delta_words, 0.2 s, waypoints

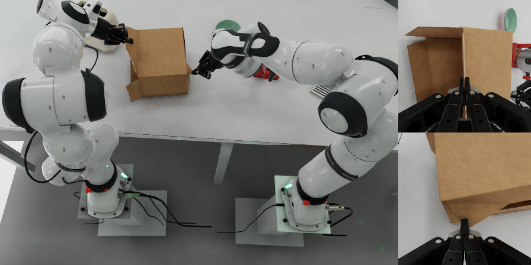R -3 1010 718, -66 75 5, 9 1 100, 0. L -266 955 825, 66 73 20, 74 -67 1, 4. Camera 1129, 1 91 41, 100 -1 0

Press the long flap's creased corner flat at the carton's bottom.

R left 37 down 18 tipaway 1 tipright 1 open 1 L right 4 down 2 away 1 cw 1 close 3
